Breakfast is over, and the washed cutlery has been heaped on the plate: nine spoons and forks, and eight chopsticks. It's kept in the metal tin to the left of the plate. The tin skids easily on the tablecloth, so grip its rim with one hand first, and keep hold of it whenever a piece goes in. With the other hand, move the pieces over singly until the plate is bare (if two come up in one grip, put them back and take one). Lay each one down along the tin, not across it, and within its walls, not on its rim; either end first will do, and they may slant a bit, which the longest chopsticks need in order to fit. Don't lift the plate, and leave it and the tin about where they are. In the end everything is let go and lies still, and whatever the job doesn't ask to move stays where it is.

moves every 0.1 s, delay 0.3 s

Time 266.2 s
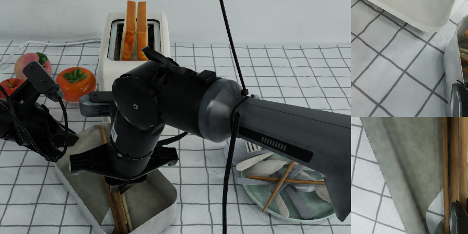C543 R475614332475595519593519530004 L455617358552575541562500421002

R499514499
R499507498
R500505498
R500505498
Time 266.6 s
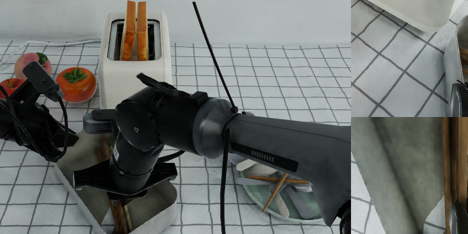C543 R475621332475595519594519530004 L455617358552575541562500421002

R500505498
R500505498499499500514
R500505498499499500509
R500505498499499500506
R500504498
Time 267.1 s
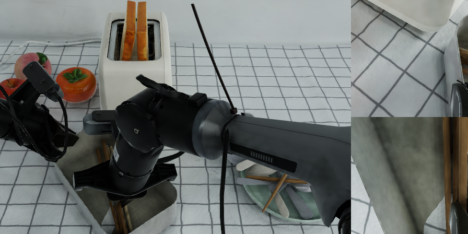C543 R474621332474595519593519530007 L455617358552575541562500421002

R501504498
R501504498
R501504498
R500503499
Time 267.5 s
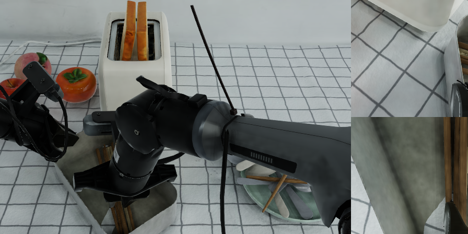C543 R474621332474595519593519530014 L455617358552575541562500421002

R500503499
R500502499
R500502499
R500502499
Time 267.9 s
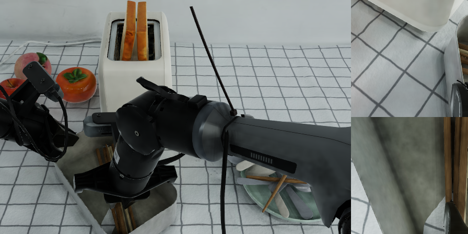C543 R474622332474595519593519530014 L455617358552575541562500421002

R500502500
R500502500
R501502500
R501502500
R501502500
R501502500
R501502500
R500502500
R500502500
hold
R501487500
R500473499
R505455499500500499510
R510440498500501500510
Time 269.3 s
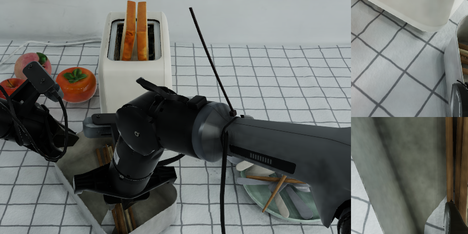C543 R474622332474595519593519531014 L455617358552575541562500421002

R536449500501514497505
R559465500502527494500
R581485503502535491500
R591497506503537490500
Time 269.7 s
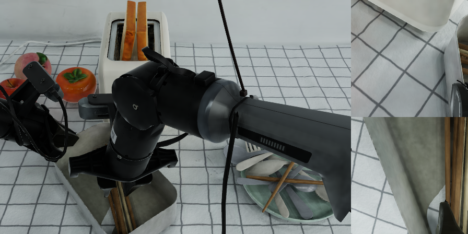C543 R476607330474595519593519530023 L455617358552575541562500421002

R589501507504537491500
R585501507506537491500
R581501506506537491500
R580501506506538491500
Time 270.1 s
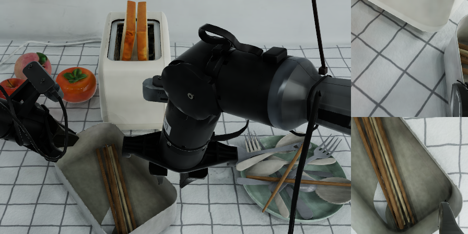C543 R503605331495596526599507492023 L455617358552575541562500421002

R567500505505531493500
R555500503504525494500
R534499501503514496500
R519498500501507497500
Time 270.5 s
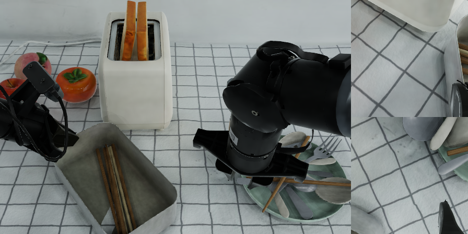C543 R527606333515594530589501454023 L455617358552575541562500421002

R510497499501503498500
R507497499
R507497499
R506497499
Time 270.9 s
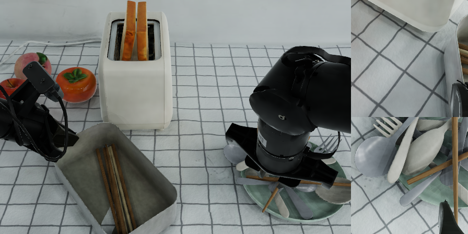C543 R534606333520593530584500445023 L455617358552575541562500421002

R506497499
R506497500
R506497500
R506497500
R506497500
R506497500
R505497499
R504498499
R503499499
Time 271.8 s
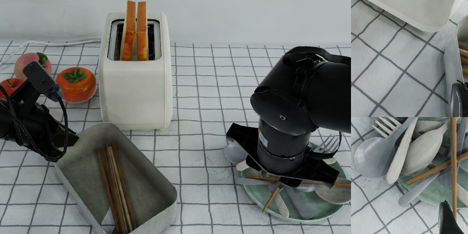C543 R534605333520593530584500445023 L455617358552575541562500422002

R502500499
hold
hold
R502510500
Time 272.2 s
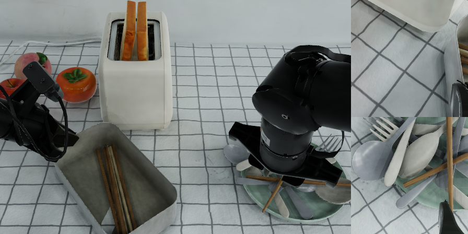C543 R535605333521593530583499444023 L455617358552575541562500422002

R502519501
R501521502
R499522504
R498520505
R498518505
R498515504
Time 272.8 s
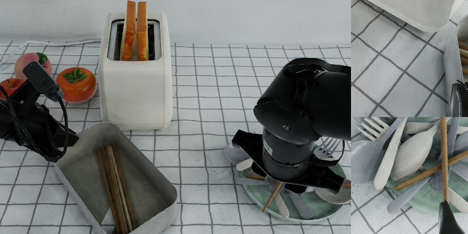C543 R537609332523593530583498444023 L455617358552575541562500422002

R499514503
R499513503
R499514503
R499514504
